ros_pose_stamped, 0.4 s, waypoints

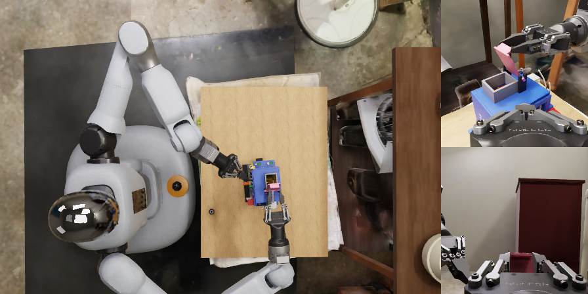R 552 -25 362, 4 100 6, 100 -4 2, 31. L 470 15 305, 67 -58 -48, -65 -76 2, 0. Camera 343 132 1992, 2 1 -100, 99 -12 2
right_pose: {position: {x: 0.5518, y: -0.0254, z: 0.3622}, orientation: {x: -0.489, y: -0.480, z: -0.528, w: 0.501}}
right_gripper: {position: 0.0314}
left_pose: {position: {x: 0.4701, y: 0.0147, z: 0.3055}, orientation: {x: 0.808, y: -0.290, z: 0.478, w: 0.185}}
left_gripper: {position: 0.0000}

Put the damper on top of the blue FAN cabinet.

right_pose: {position: {x: 0.5519, y: -0.0104, z: 0.3577}, orientation: {x: -0.557, y: -0.546, z: -0.454, w: 0.431}}
right_gripper: {position: 0.0000}
left_pose: {position: {x: 0.4701, y: 0.0147, z: 0.3055}, orientation: {x: 0.809, y: -0.290, z: 0.477, w: 0.185}}
